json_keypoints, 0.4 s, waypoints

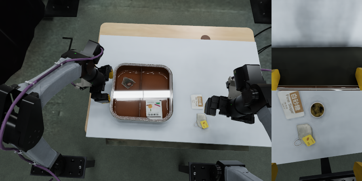R 213 -301 143, 7 -1 -100, -16 -99 0, 92. L 319 135 61, -2 -38 -93, 100 0 -2, 92. Camera 40 9 800, 35 2 -94, 5 -100 0
{"right": {"points": [204.6, -299.2, 262.7, 222.1, -245.5, 142.9, 204.1, -356.1, 143.1]}, "left": {"points": [320.6, 180.6, 172.4, 374.6, 134.9, 60.5, 262.6, 135.4, 62.3]}}

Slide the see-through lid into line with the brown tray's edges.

{"right": {"points": [204.4, -298.3, 262.3, 222.5, -244.5, 142.5, 204.3, -355.8, 142.9]}, "left": {"points": [321.3, 191.8, 178.0, 376.6, 145.0, 66.8, 263.6, 145.4, 68.0]}}
